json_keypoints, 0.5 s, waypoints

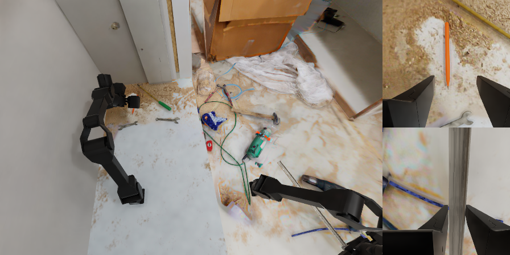R -241 -578 111, 3 2 -100, -42 91 1, 16. L 467 344 192, 48 -10 -87, -16 -99 2, 46. Camera -97 18 951, 46 -1 -89, -6 -100 -2
{"right": {"points": [-244.9, -580.2, 231.4, -234.0, -594.0, 111.4, -248.7, -561.7, 111.6]}, "left": {"points": [408.8, 355.7, 296.5, 461.6, 311.0, 193.0, 472.2, 376.2, 191.4]}}

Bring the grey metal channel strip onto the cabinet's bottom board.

{"right": {"points": [-63.5, -599.2, 273.8, -55.3, -604.3, 153.7, -67.0, -588.1, 153.9]}, "left": {"points": [408.9, 355.7, 296.5, 461.6, 310.7, 192.9, 472.2, 376.5, 191.2]}}
